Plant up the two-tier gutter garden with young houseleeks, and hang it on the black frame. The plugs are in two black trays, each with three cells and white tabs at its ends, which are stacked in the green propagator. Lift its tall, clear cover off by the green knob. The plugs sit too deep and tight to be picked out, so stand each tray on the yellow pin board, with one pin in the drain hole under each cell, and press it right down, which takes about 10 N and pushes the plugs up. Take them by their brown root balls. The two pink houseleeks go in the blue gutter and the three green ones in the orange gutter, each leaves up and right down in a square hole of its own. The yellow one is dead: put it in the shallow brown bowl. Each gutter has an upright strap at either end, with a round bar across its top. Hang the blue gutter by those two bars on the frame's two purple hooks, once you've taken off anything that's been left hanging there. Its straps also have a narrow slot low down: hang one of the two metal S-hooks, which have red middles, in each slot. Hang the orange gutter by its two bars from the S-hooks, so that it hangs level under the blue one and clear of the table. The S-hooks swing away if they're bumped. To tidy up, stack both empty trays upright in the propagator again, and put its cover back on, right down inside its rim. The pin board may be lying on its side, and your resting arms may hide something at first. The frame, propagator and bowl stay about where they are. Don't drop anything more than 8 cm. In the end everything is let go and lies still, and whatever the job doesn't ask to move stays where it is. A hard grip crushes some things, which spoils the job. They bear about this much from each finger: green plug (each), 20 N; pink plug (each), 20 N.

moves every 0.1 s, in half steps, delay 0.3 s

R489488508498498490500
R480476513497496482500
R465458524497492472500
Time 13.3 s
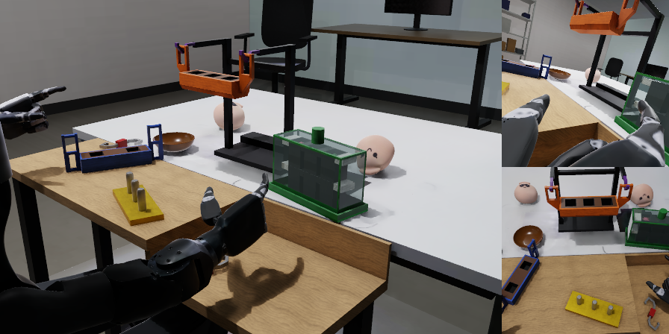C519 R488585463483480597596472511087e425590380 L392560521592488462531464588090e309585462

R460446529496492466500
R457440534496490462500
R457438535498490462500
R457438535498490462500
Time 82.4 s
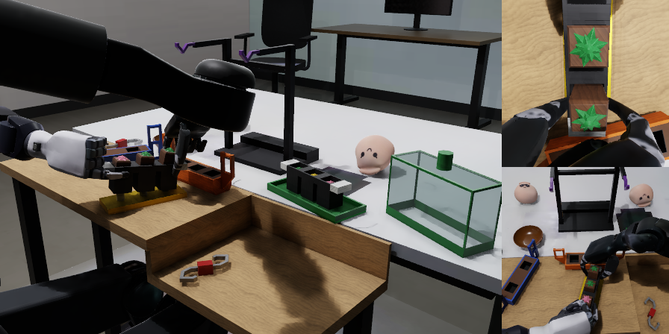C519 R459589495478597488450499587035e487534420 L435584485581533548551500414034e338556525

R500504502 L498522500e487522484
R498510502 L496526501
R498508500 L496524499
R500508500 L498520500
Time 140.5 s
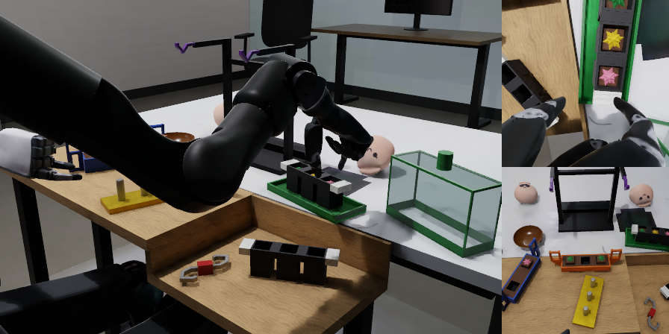C519 R532579467492599514579498562050e481555404 L417579473582533547550500414050e319562516

R504508513500506502500e474510539
R493514521500504502500
R489510522
R494502511
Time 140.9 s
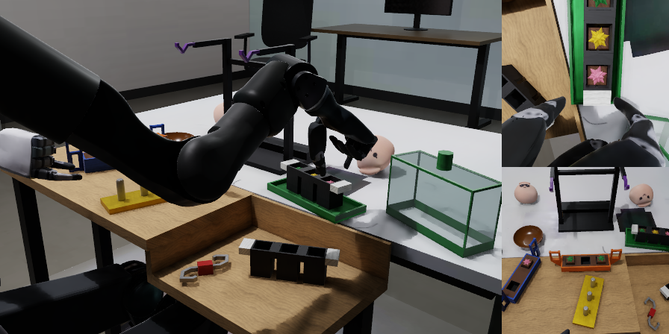C519 R535579469493599516582497557050e479556410 L417579473582533547550500414050e319562516

R499498504e492502513
Re492502512
R495500507
R495500507
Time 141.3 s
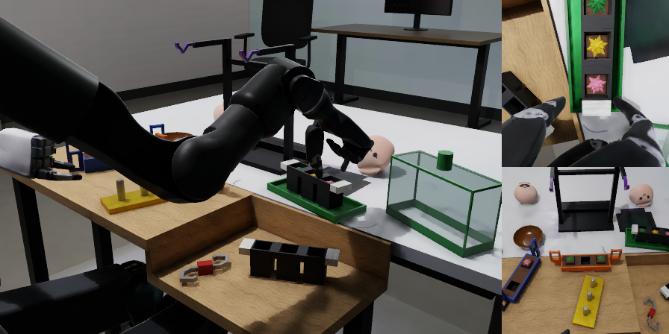C519 R534581471493599515583497556050e476557413 L417579473582533547550500414050e319562516

hold
hold
hold
hold
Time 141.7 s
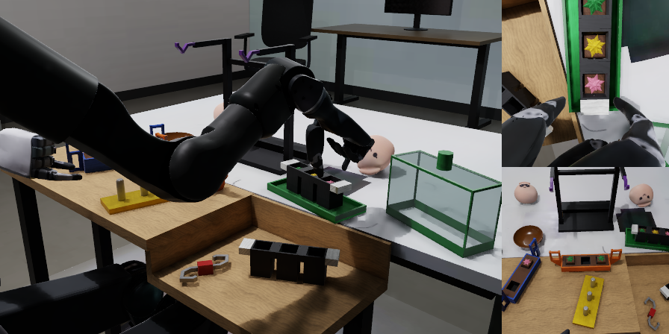C519 R534581471493599516583497556050e476558414 L417579473582533547550500414050e319562516

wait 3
R502510502
R503518504
R503526506
R503532508e480508524
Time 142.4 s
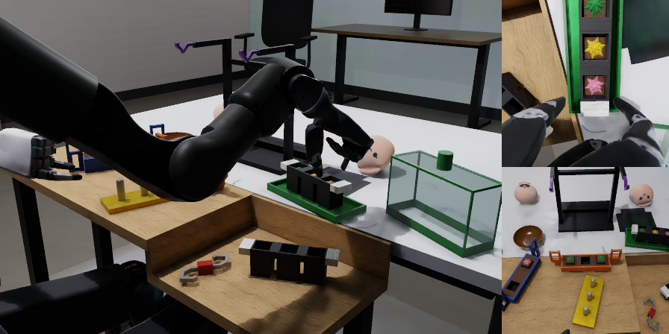C519 R533581472493599516583497556050e475558415 L417579473582533547550500414050e319562516

R503532506e476508526
R492534515
R492528515
R499522506
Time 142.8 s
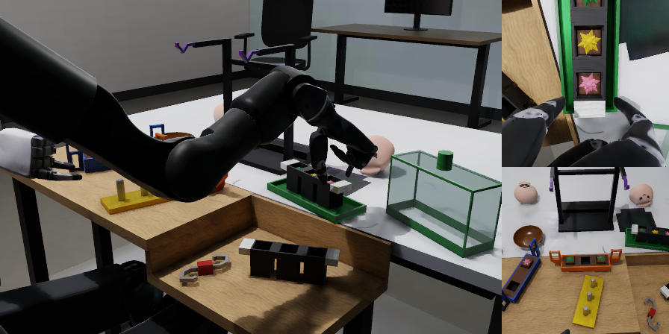C519 R536585472494599515583497555050e474558416 L417579473582533547550500414050e319562516

R500512502500500502494
R500504502500500502494e492500512
Re492500512
R497498507
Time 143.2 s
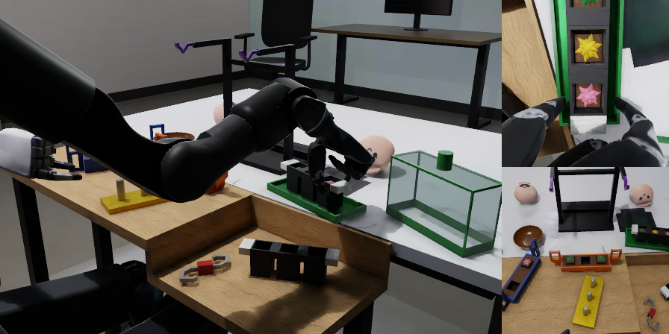C519 R535590473493599515583498556050e472559419 L417579473582533547550500414050e319562516

R497500505
hold
R500500500500500500460
R500500500500500500460
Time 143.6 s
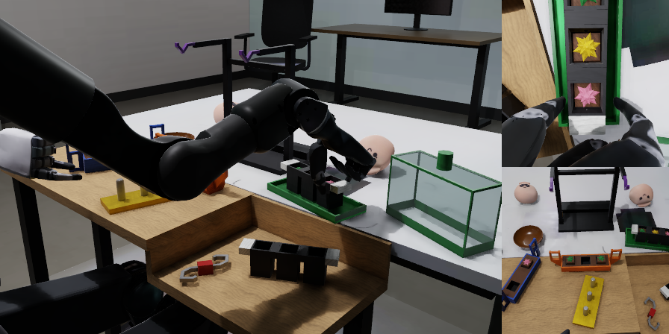C519 R535590474492598516583498556050e471559420 L417579473582533547550500414050e319562516

R500500500500500500471
R500500500500500500470
R500500500500500500470
R500494502
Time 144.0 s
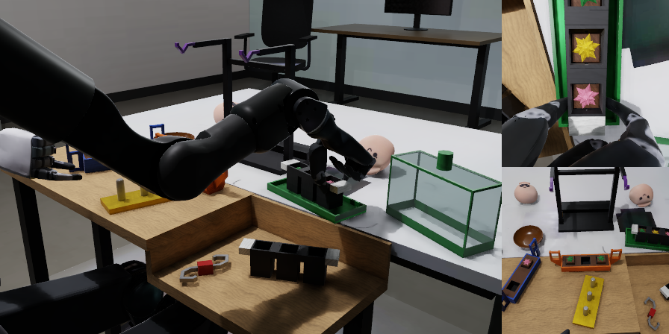C519 R535590474492598515583498556034e471559420 L417579473582533547550500414050e319562516

R502486502
R505474503
R507466505
R509460507e499484520
R511458504e498486523
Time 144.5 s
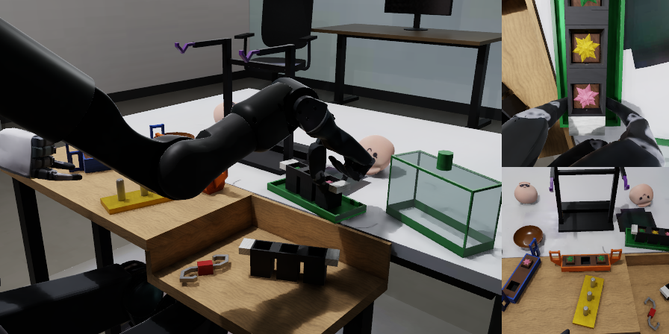C519 R535590474491598515583499556034e471559420 L417579473582533547550500414050e319562516

R502470510
R498484512
R499492506
R501494504
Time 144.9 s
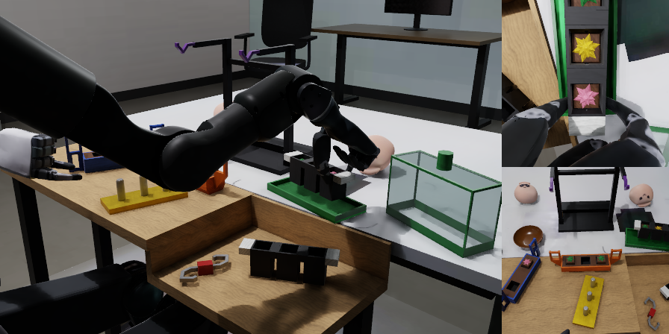C519 R536584473491599515583499555034e471557422 L417579473582533547550500414050e319562516

R501494504
R502494502
R502496502
hold
hold
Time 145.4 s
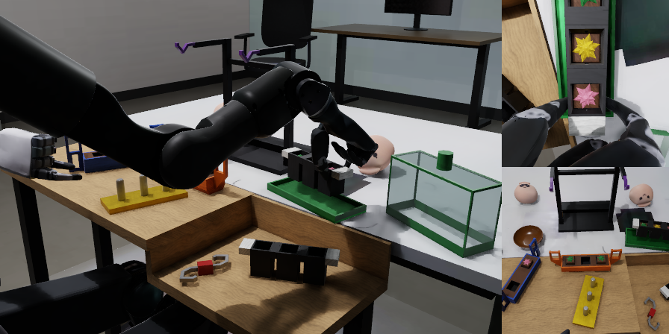C519 R536583474491598515583499556034e471556423 L417579473582533547550500414050e319562516

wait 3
R492486499500490500490
R482470501502482502490
R474452504504474501490
R474442500502468500490
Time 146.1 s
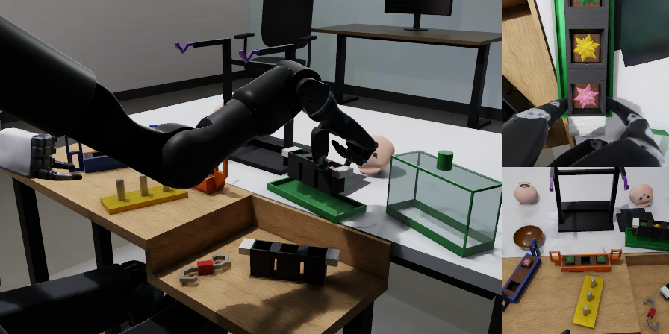C519 R535583475491599515582499557035e471556423 L417579473582533547550500414050e319562516

R472432501504466499490
R474426502504464499490
R472426503504464499490
R496428476500472498490
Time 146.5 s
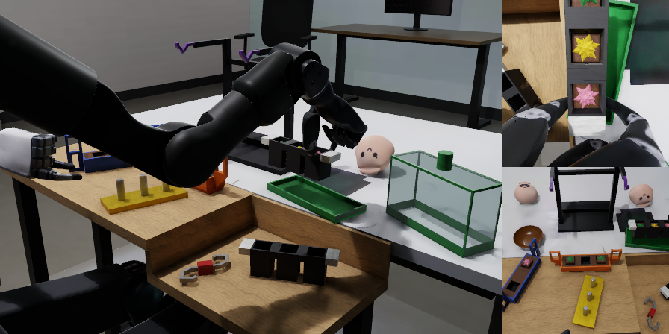C519 R529575476486598513569500573035e474554421 L417579473582533547550500414050e319562516

R498436474501474496490
R478446489501470496490
R455468499499468496490
R444486505499466496490
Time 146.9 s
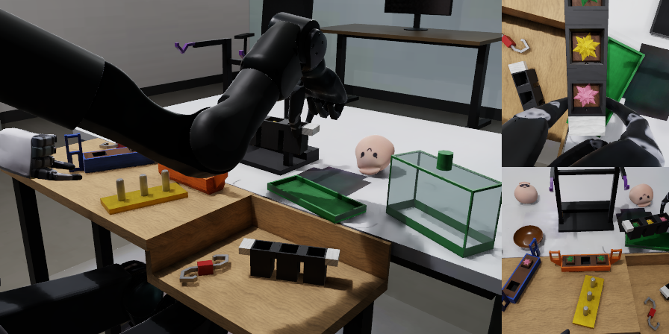C519 R521563479480597511546499589035e484547412 L417579473582533547550500414050e319562516

R464494504500478498490
R458502505500480498490
R441504510500472498490e510488484
R449504509500476500490e513484482
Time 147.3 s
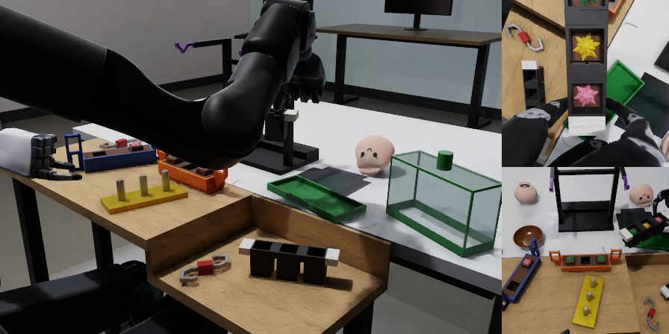C519 R512558480481598506524499597035e488542408 L417579473582533547550500414050e319562516

R460502505500480498490
R451498510502476498490
R449502512502476500490
R441512514500476502490e508484497
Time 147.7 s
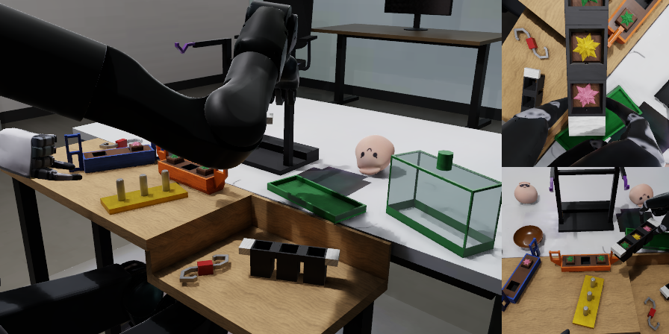C519 R501560482481598501508500600035e489541406 L417579473582533547550500414050e319562516

R434516515500474502490e510482496
R449510509500478498490
R449506512504478499490
R434516515502474502490
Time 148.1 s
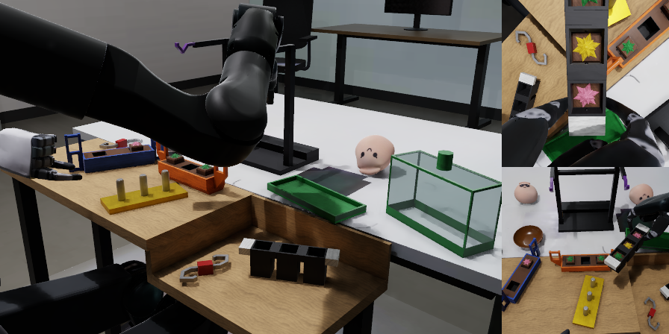C519 R490562485481598498490500599035e490540407 L417579473582533547550500414050e319562516

R424524517501474504490e500490512
R422528517501474504490e502484514
R438518514502476502490
R446506517504480501490
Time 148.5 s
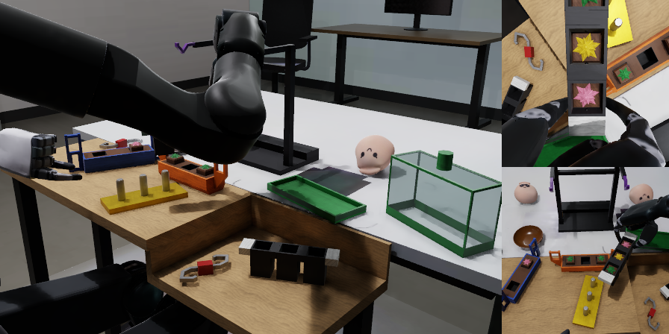C519 R480565487484599496474500596035e489539409 L417579473582533547550500414050e319562516

R456510513501486504490
R460512513501488504490e500486514
R463512512501490504490e502482512
R475508510500492500490
